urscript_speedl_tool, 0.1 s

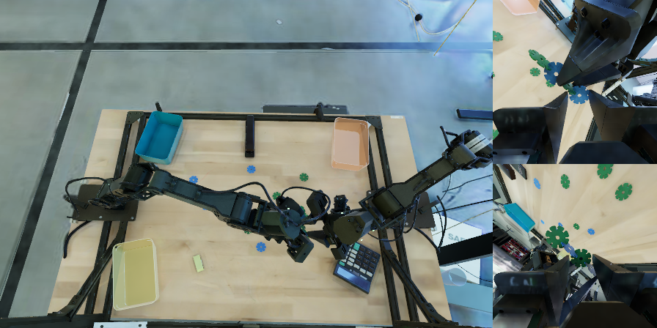R 165 839 187, -71 70 4, 47 52 -71, 35. L 149 840 166, 70 71 -5, 46 -52 -72, 31. Camera 1027, 0 91 42, 100 0 0

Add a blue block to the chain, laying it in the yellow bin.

speedl(in_tool([0.004, -0.006, -0.018, -0.05, 0.00, 0.04]), a=5) # right
rq_move(120) # right
speedl(in_tool([0.008, 0.000, -0.003, 0.00, 0.00, 0.00]), a=5) # left
rq_move(172) # left
